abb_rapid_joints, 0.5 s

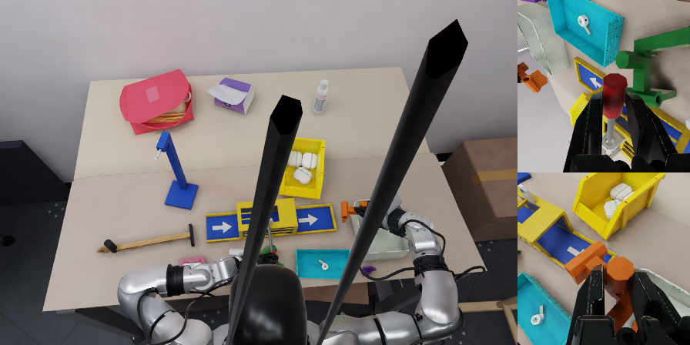R joints -40 -95 40 13 78 16 43, 327 -265 145, 62 50 -61, 59 -80 -6, 18. L joints -62 56 -67 -44 37 12 -46, 210 -32 96, 29 -67 -68, -3 71 -71, 18. Camera -49 21 1004, 49 -3 -87, -5 -100 1
T_ROB_R: MoveAbsJ [-40.4,-95.2,40.2,12.7,78.1,15.9,43.4], vmax, fine, tool0;
T_ROB_R: g_MoveTo 17.8;
T_ROB_L: MoveAbsJ [-61.7,56.2,-67.1,-43.9,37.3,11.7,-46.3], vmax, fine, tool0;
T_ROB_L: g_MoveTo 17.9;

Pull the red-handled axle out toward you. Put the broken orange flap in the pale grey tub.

T_ROB_R: MoveAbsJ [-44.0,-89.8,42.8,33.9,65.9,15.3,55.2], vmax, fine, tool0;
T_ROB_R: g_MoveTo 5.7;
T_ROB_L: g_MoveTo 5.4;
